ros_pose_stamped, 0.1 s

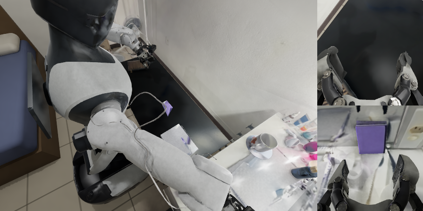R 279 -730 65, 1 -96 -29, -100 -1 -1, 85. L 401 321 138, 42 -49 -76, -77 -64 -1, 95. Camera 39 -447 787, 29 49 -82, 87 -49 1
right_pose: {position: {x: 0.2789, y: -0.7300, z: 0.0651}, orientation: {x: 0.568, y: -0.566, z: 0.427, w: 0.419}}
right_gripper: {position: 0.0846}
left_pose: {position: {x: 0.4007, y: 0.3205, z: 0.1384}, orientation: {x: 0.850, y: -0.400, z: 0.312, w: 0.143}}
left_gripper: {position: 0.0951}

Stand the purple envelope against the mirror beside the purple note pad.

right_pose: {position: {x: 0.2803, y: -0.7163, z: 0.0664}, orientation: {x: 0.572, y: -0.574, z: 0.416, w: 0.414}}
right_gripper: {position: 0.0854}
left_pose: {position: {x: 0.4008, y: 0.3206, z: 0.1382}, orientation: {x: 0.850, y: -0.400, z: 0.312, w: 0.142}}
left_gripper: {position: 0.0952}
